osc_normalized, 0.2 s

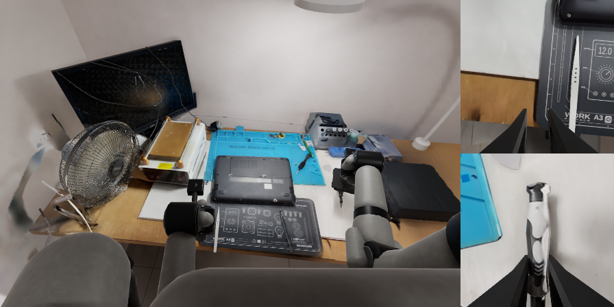R 541 -328 36, 38 -11 -92, -26 -96 1, 18. L 385 152 75, 44 1 -90, 0 -100 -1, 19. Base. Camera 65 59 690, 70 0 -72, 0 -100 0

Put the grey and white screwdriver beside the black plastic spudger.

[-0.157, 0.205, 0.068, 0.002, -0.017, 0.072, 1.00, 0.000, 0.000, 0.000, 0.000, 0.000, 0.000, 0.55, 0.000, 0.000, 0.000]
